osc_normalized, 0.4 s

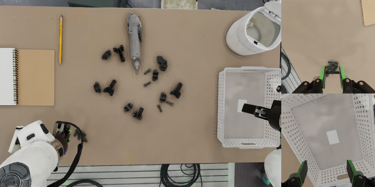R 461 -429 127, 0 0 -100, -30 -95 0, 83. L 373 212 67, 0 0 -100, 97 -24 0, 29. Camera 557 -4 803, -5 -6 -100, 0 -100 6

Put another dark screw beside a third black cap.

[0.000, 0.000, 0.000, 0.000, 0.000, 0.000, -1.00, 0.082, -0.302, -0.004, -0.001, -0.001, -0.408, 1.00]
